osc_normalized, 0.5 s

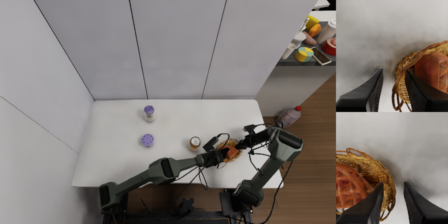R 286 -390 24, 0 48 -88, 34 -83 -45, 31. L 219 -249 24, 26 -28 -92, 50 -78 38, 34. Camera -105 29 1044, 54 1 -84, -1 -100 -1

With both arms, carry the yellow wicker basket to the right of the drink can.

[-0.002, 0.005, -0.003, 0.002, 0.003, -0.003, 0.35, 0.020, 0.008, -0.001, 0.004, -0.002, -0.002, 0.30]
